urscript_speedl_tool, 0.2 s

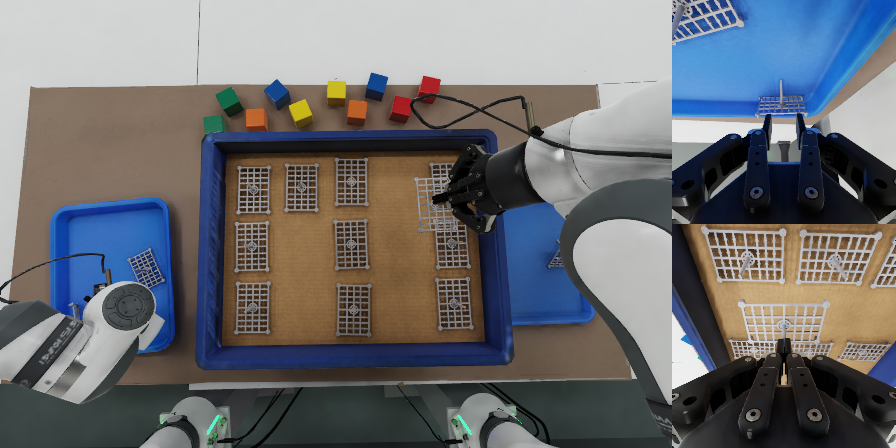R 171 516 101, -41 91 -3, 6 -1 -100, 4. L -529 754 -123, -65 74 -17, 22 -3 -97, 30. Camera 868, 0 99 12, 100 0 0

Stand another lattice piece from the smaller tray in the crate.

speedl(in_tool([-0.052, -0.069, 0.112, 0.01, -0.01, 0.00]), a=5) # right
rq_move(254) # right
speedl(in_tool([-0.005, -0.002, 0.155, 0.01, 0.00, -0.02]), a=5) # left
rq_move(168) # left
